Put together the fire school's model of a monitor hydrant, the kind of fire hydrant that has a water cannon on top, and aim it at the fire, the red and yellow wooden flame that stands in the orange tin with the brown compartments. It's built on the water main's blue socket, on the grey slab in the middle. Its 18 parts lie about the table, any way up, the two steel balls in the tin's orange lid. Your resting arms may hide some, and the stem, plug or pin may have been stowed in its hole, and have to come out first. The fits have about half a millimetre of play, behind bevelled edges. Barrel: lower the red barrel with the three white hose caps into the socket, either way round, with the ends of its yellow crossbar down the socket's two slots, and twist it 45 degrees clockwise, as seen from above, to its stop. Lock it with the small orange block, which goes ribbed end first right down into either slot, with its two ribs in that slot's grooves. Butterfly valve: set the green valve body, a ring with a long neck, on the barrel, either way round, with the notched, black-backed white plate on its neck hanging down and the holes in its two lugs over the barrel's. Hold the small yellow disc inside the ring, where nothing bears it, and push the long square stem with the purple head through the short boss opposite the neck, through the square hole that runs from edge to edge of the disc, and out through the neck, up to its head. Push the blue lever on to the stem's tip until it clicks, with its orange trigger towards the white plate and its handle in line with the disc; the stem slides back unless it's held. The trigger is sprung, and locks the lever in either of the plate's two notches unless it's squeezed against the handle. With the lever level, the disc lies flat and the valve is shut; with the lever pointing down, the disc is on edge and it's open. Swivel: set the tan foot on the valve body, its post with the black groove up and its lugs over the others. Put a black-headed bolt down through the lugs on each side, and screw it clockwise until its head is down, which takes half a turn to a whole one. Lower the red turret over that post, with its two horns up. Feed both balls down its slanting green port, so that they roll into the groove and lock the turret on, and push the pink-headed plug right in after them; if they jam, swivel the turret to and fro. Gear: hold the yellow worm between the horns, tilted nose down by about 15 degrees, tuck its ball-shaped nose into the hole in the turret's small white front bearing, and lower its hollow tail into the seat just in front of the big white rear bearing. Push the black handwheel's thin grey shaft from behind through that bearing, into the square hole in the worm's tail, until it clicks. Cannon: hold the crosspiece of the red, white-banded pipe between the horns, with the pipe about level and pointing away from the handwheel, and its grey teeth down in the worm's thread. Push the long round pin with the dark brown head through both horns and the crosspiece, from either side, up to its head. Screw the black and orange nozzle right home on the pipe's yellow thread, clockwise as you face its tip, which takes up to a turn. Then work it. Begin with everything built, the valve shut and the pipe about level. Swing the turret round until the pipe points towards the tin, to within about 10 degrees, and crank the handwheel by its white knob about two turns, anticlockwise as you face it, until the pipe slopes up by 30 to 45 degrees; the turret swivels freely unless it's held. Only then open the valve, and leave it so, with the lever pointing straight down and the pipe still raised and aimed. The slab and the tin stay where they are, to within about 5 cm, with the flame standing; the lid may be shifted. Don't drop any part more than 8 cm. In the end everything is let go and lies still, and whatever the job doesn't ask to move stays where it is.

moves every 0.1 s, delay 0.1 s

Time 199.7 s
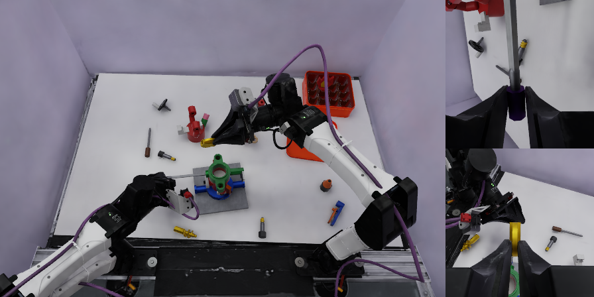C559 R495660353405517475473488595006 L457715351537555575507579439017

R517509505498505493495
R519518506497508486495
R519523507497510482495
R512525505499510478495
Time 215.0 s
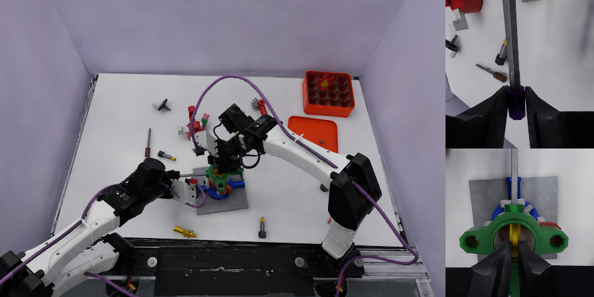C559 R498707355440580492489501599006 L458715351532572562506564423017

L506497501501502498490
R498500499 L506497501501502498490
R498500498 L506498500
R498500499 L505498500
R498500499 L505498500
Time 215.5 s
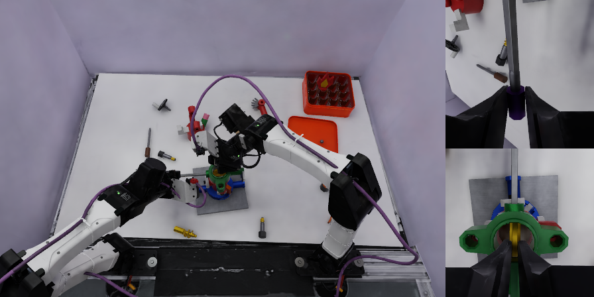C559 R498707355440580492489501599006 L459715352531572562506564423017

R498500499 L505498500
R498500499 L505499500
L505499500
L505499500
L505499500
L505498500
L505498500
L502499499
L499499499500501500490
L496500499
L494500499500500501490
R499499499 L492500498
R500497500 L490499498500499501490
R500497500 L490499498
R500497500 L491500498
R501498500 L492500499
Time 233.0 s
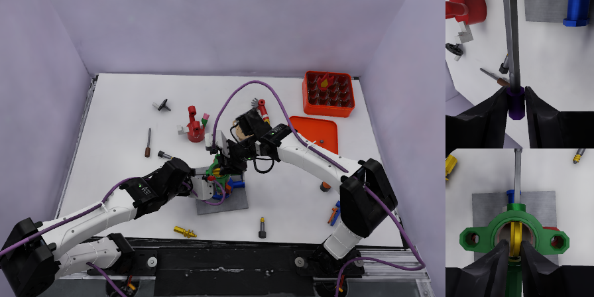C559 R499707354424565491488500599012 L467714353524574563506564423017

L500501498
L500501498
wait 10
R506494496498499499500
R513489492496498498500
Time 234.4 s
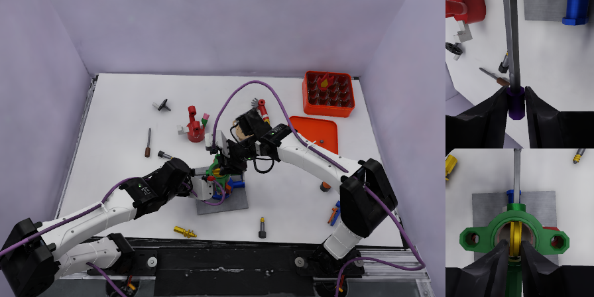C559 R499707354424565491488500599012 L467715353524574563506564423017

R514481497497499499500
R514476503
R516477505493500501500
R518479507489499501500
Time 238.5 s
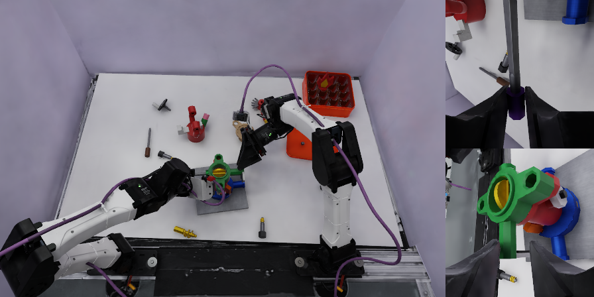C559 R513710360416534458496574567031 L467715353524574563506564423017

R490500493506498500500
R491501492507497500500
R491502492507496499500
R494501492506497498500
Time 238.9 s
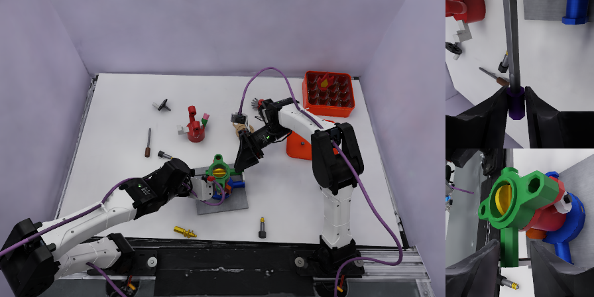C559 R511711358415532457494574567032 L467715353524574563506564423017

R496499493505498498500
R498498495505499498500
R499496498506499499500
R499495499507499499500
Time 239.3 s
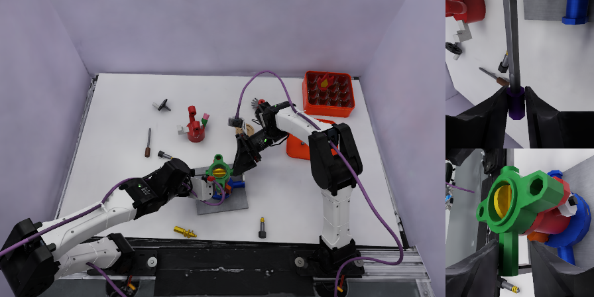C559 R509713356416532456494575566032 L467715353524574563506564423017

R499495499507499499500
R500495499506499498500
R500495499506498498500
R500495499505498498500
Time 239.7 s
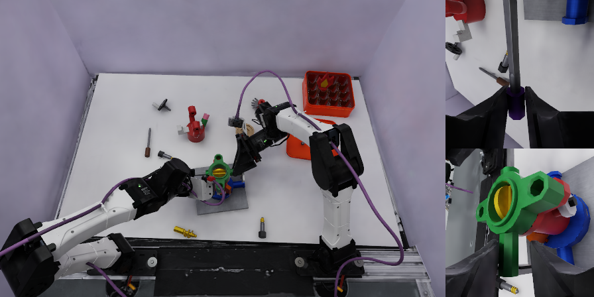C559 R509713356416532457494574567032 L467715353524574563506564423017

R500496499504499499500
R501496500503499499500
R501497501
hold
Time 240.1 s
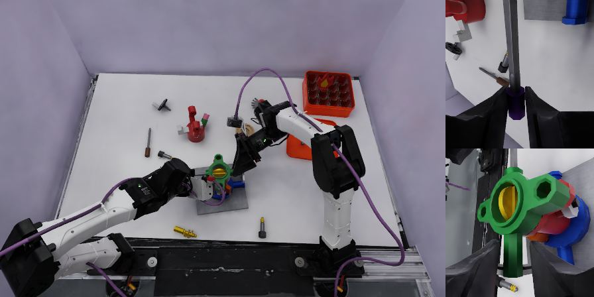C559 R509712356417535457494572569032 L467715353524574563506564423017

hold
hold
R499499502
hold
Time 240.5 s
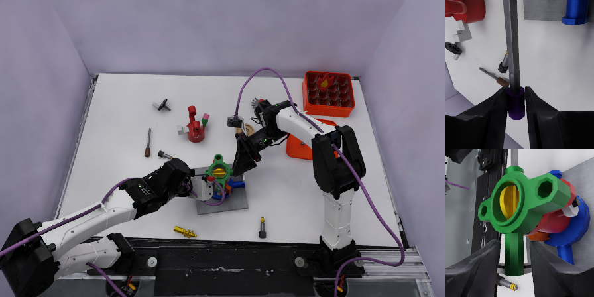C559 R509711356417536457494571570032 L467715353524574563506564423017

hold
R500502500
R500503500
R500503500
R500503500499501500495
R500503500499501500495
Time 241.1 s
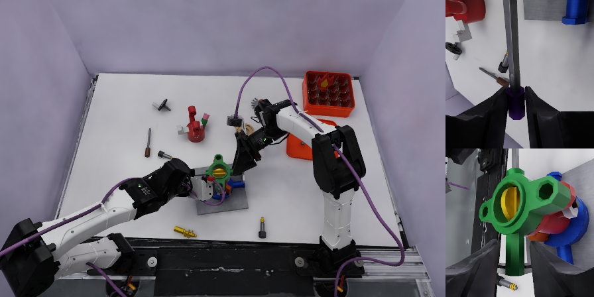C559 R509711356417536457494571570032 L467715353524574563506564423017

R500503500499501500492
R500502499499500500492
R500502499499500500492
R500502499499500500492
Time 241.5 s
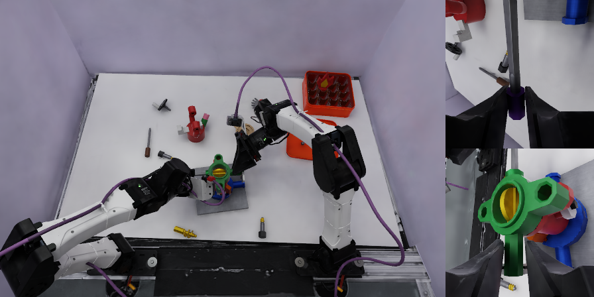C559 R509711356417536457494570571023 L467715353524574563506564423017

R500502499499500500492
R500502499499500500495
R501502499499500500495
R501502499499500500506
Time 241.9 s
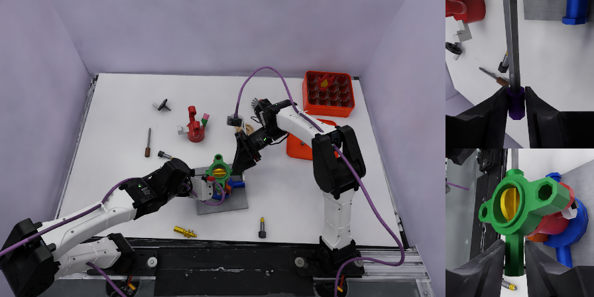C559 R509711356417536457494570571020 L467715353524574563506564423017

R500502499
R500502499
R500502499
R500502499
R500502499
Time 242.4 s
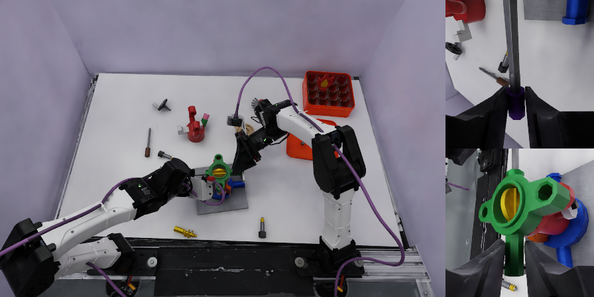C559 R509711356417535457493571570020 L467715353524574563506564423017

R500502499
R500502500
R500502499
R500502499
hold
R500502500
R500502500
L502500502504500499490
L504499503507501499490
L506499503507501499490
L508498502506501499490
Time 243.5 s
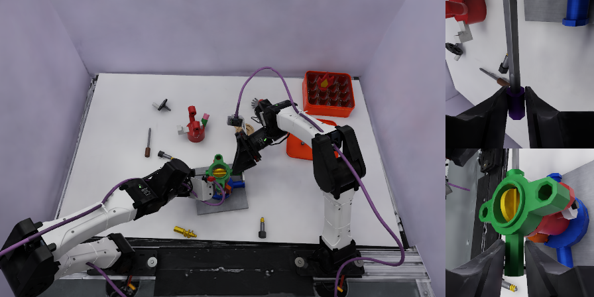C559 R509711356417535457494571570020 L468715353524573564506565424017

L509498502504500499490
L510498502503500499490
L512499502503500499490
L512498501
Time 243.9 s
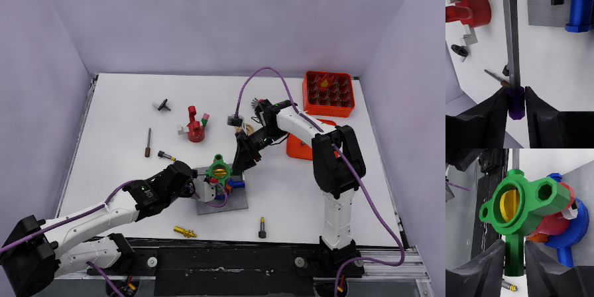C559 R509711356416535457494571570020 L469715354524571566505567426017

L512498501
L511498500
L511498500
L511498500
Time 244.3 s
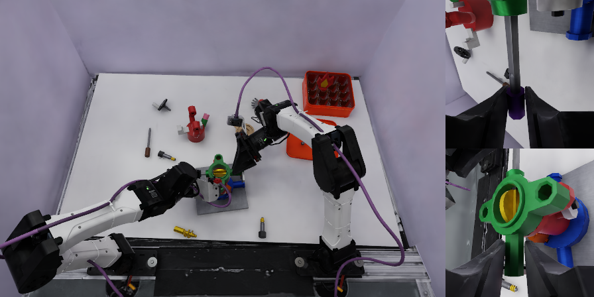C559 R509711356416534457494571570020 L471715354524570567505568427017

L512498500
L513498500
L512498499
L509498499
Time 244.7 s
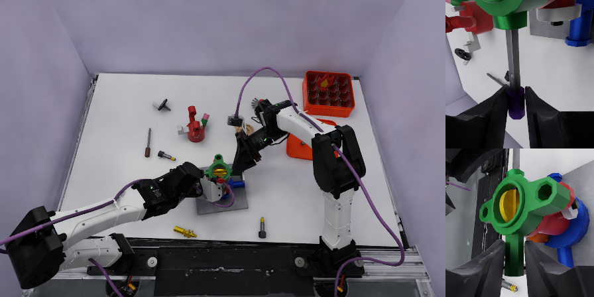C559 R509711356416534457494571570020 L473715354523570567505568427017

L507498499
L506498499
L506498499
L506498499
L506498499
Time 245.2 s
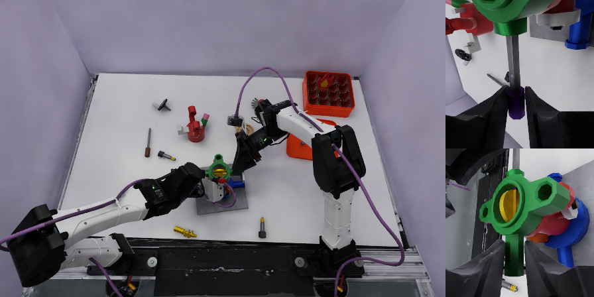C559 R509711356416534457494571570020 L474715354523570568505569427017

L505498499
L504498500
L503498500
L503498500
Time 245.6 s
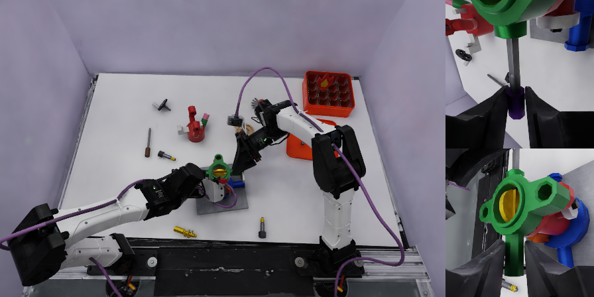C559 R509711356416534457494572570020 L475715354523570568505569428017

L503499500
L503498500
L503499500
L503498500
L503499500
L503499500
L503499500
L503499500
L505498500
L508498500501499499490
L510498501
L510499501
L508499502
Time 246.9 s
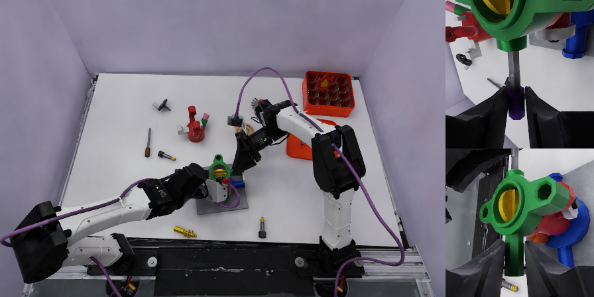C559 R509711356416534457494572569020 L478715354525570567505568427017

L506499502
L506499502
L506500502501498501490
L506500502501497502490
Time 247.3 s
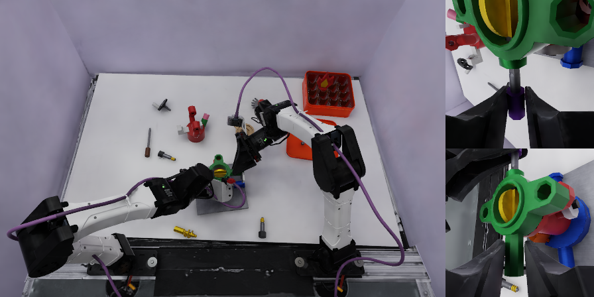C559 R509711356416534457494572569020 L481714354526570567505568427017

L506500502501497502490
L505500502501497502490
L504500502501497501490
L504500502502497501490
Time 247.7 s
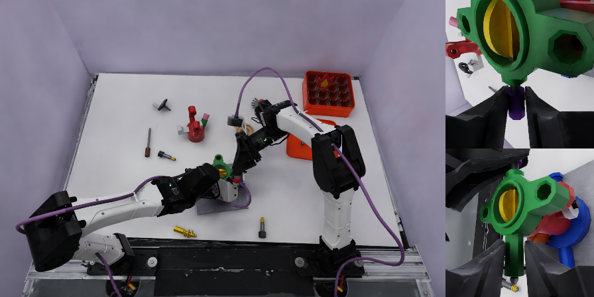C559 R509711356416534457494572569020 L485714354526570567505568427017

L504500502502497501490
L506499502502497501490
L506499502
L504499502
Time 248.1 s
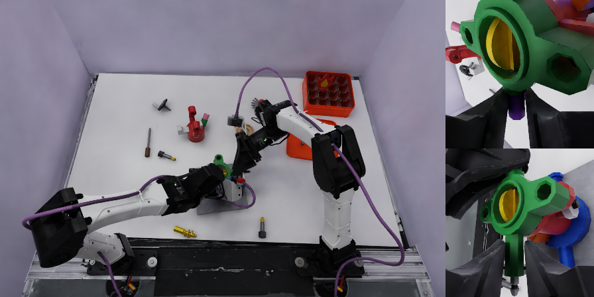C559 R509711356416534457494572569020 L487714355526570567505568427017

L507498502501499499490
L510497502501500497490
L510497502502501497490
L510497502502501497490
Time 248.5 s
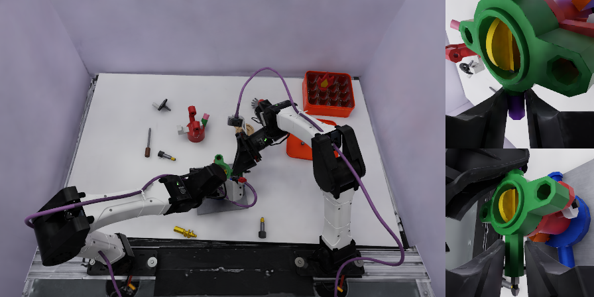C559 R509711356417534457494572569020 L488714355523570567505568427017

L510497502502501497490
L507499502502500498490
L504500502502499499490
L503500502501499500490
L503500502
L503500502
L503500502
L503500502
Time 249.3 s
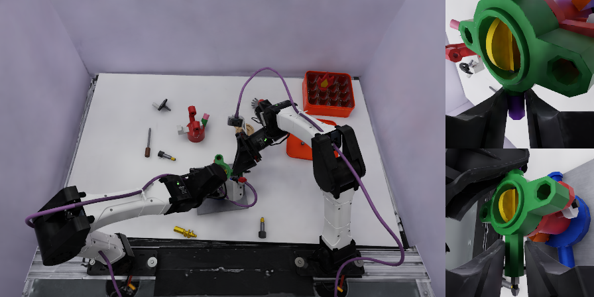C559 R509711356417534457494572569020 L487714355523570567505568427017

L503500502
L503500502
L503500502
L503500502
L503500502
L503500502
L503500502
L503501501
L503500502
L501499502
L499498502
L496499501502500499490
L494500501
L494500501
L494500501
L494500500
L494500500
L494500500
L495500501
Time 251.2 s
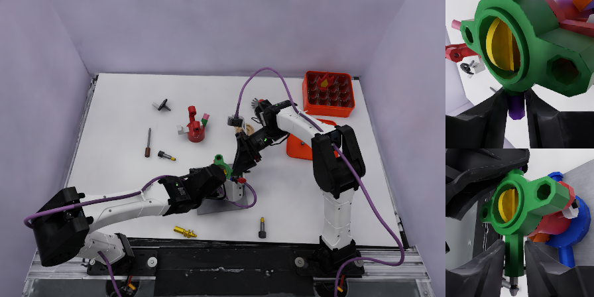C559 R509711356417534457494572569020 L487714355524569568505569428017

L495500500
L495500500
L495500500
L495500500
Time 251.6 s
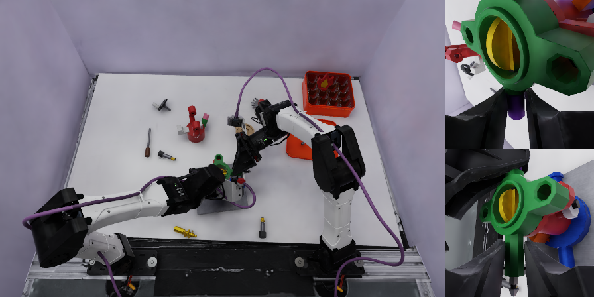C559 R509711356417534457494572569020 L487714355525569568505569428017

L495500500
L495500500
L496500500
L496500501
L496500501
L497501500
L497501500
L498501500
L498501500
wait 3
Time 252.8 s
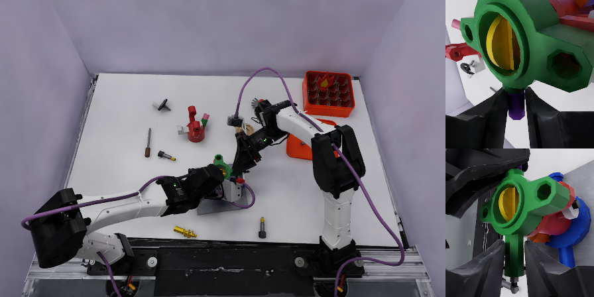C559 R509711356417534457494572569020 L487714355525569568505569428017

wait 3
L500500501501500499490
L499499501502500498490
L500499501503500498490
L502498501502500498490
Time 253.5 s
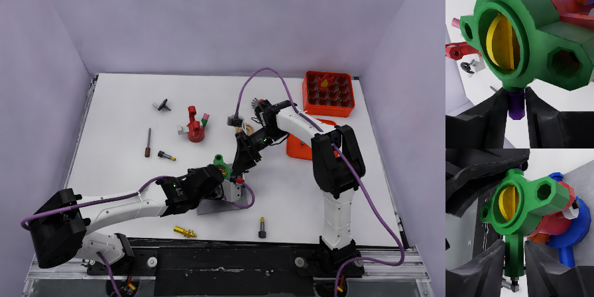C559 R509711356417534457494572569020 L486714355524569568505569428017

L503500501
L503501501
L503501502
L504500503
L504499503
L504498503
L505497502
L505496501
L507497500
L508498500
L508500500
L508501501
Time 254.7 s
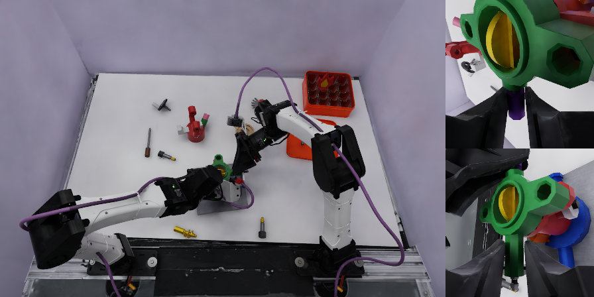C559 R509711356417534457493572569020 L486714355524568569506570429017

L507501502
L507500503
L507499503
L507498503
L509497502
L511496501
L511497502
L512498502501501497490
L515497502501502496490
L518496502501502495490
L518496502501502495490
L518496502501502495490
L518496502501502495490
L515497502501501497490
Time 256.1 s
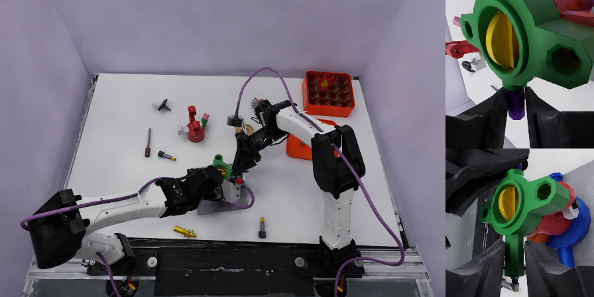C559 R509711356417534457493572569020 L486714355524568569506570429017

L511498502501501498490
L504499502500500499490
L504499501
L504499501
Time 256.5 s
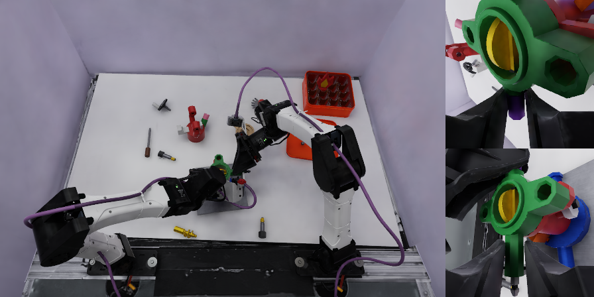C559 R509711356417534457494572569020 L487714355524568570505571430017

L504499501
L504499501
L504499501
L504499501
L504499501
L504499501
L504499501
L504499501
L504499501
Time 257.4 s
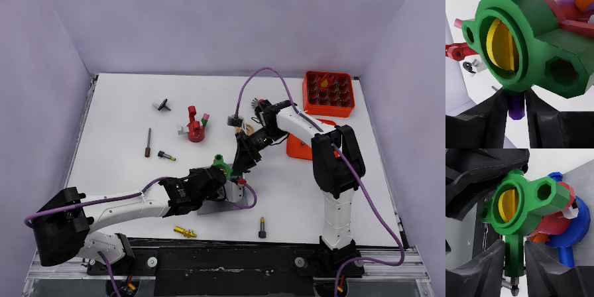C559 R509711356417534457494572569020 L487714355523568570506571429017

L504499501
L504499501
R501499498500498500500 L501499501500498499490
R502499496499496500500 L498499500500495499490
R502499498500495500500 L498499499500494499490
R502499498500494500500 L498499499501493499490
R501499499501494500500 L499499498501493499490
R500499500501494500500 L499499499501494499490
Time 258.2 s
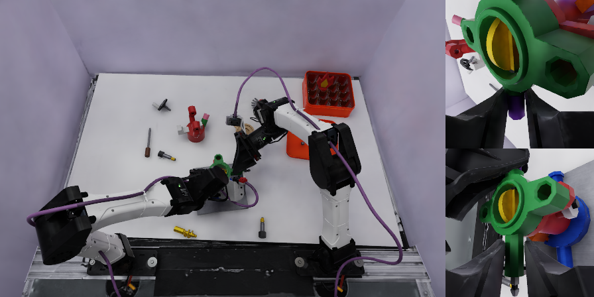C559 R509711357418534454491572569020 L487714354521568570508570429017

R500499501501495500500 L500499499501495499490
R499499501501496501500 L501499499501496499490
L501498500501497499490
hold
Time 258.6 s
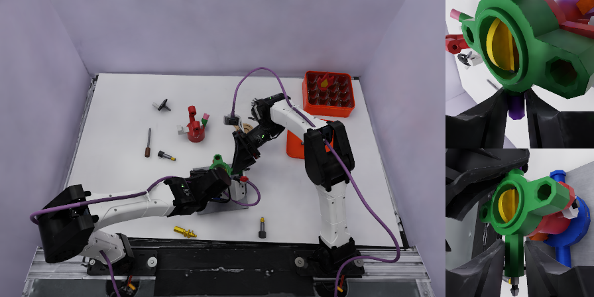C559 R509711357421535450489572568020 L487714354518568571512570430017

hold
hold
hold
R498500503502503501500 L502498502502502499490
